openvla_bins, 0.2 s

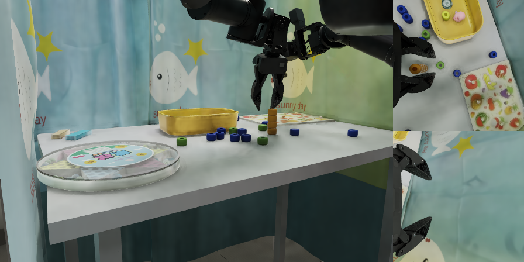R 247 -264 1226, -61 15 78, 77 -12 63, 92. L 217 -75 988, -3 90 44, 100 -1 8, 36. Camera 194, 0 -98 -19

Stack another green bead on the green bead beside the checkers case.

128 128 128 128 128 128 255 128 134 130 127 120 125 101
